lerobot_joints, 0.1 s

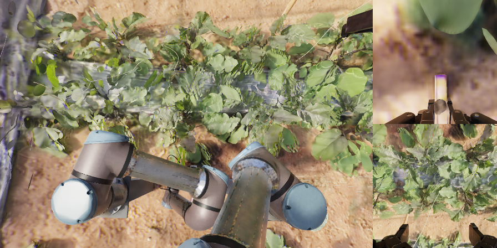R joints 45 -128 111 -95 -71 -42, 369 -358 1133, 48 -1 -88, -2 100 -2, 88. L joints 344 30 85 -204 -89 76, 45 -30 50, 0 0 -100, -3 -100 0, 18. Camera 75 3 1470, 25 1 -97, 2 -100 -1
{"right_j1.pos": 45.1, "right_j2.pos": -127.6, "right_j3.pos": 111.3, "right_j4.pos": -94.8, "right_j5.pos": -71.1, "right_j6.pos": -42.1, "right_grip.pos": 100, "left_j1.pos": 343.9, "left_j2.pos": 29.7, "left_j3.pos": 84.9, "left_j4.pos": -204.3, "left_j5.pos": -89.3, "left_j6.pos": 75.9, "left_grip.pos": 21}

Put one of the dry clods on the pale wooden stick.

{"right_j1.pos": 45.1, "right_j2.pos": -127.6, "right_j3.pos": 111.3, "right_j4.pos": -94.8, "right_j5.pos": -71.1, "right_j6.pos": -42.1, "right_grip.pos": 100, "left_j1.pos": 344.6, "left_j2.pos": 29.5, "left_j3.pos": 84.6, "left_j4.pos": -203.9, "left_j5.pos": -89.3, "left_j6.pos": 75.6, "left_grip.pos": 0}
